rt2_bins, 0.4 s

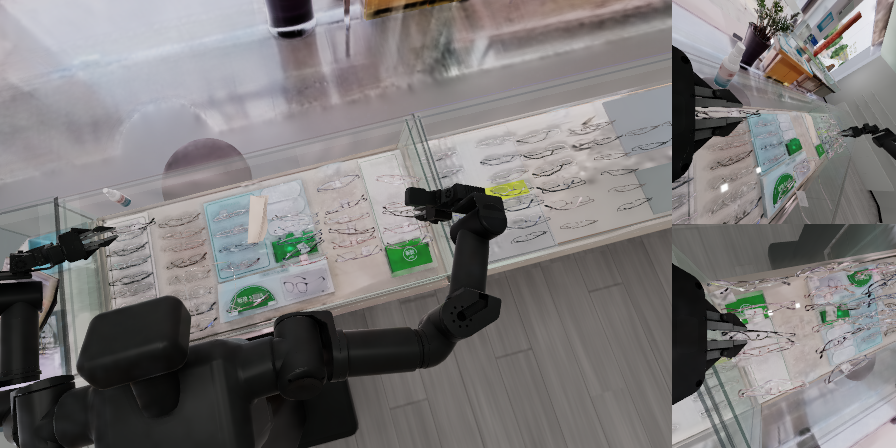R 288 -624 31, 16 31 -94, 95 -30 7, 14. L 438 251 73, 27 -82 -50, -90 -3 -43, 15. Camera 42 -313 1155, 24 -5 -97, -25 -97 -1

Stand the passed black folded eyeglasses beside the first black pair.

0 128 128 137 128 128 128 255 118 69 151 129 148 127 207
